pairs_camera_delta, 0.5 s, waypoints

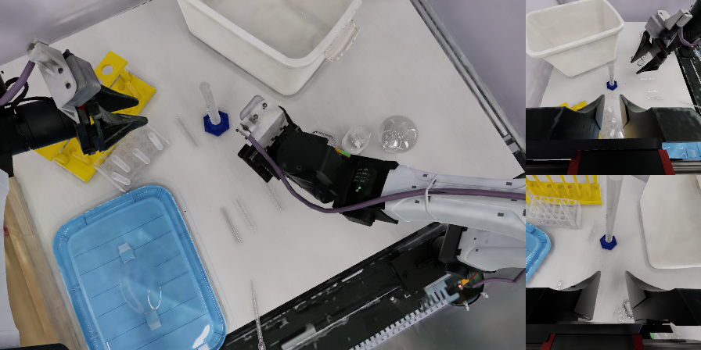R -6 -63 690, -64 -49 59, 63 -77 5, 50. L -194 -97 575, 82 -36 43, 48 86 -19, 33. Camera 757, 1 -21 -98

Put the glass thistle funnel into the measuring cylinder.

R: position x=+62 y=+30 z=+10 rotation rx=-16.2 ry=+21.8 rz=-14.4 grip=+1 | L: rotation rx=+0.0 ry=+0.0 rz=+0.1 grip=+1
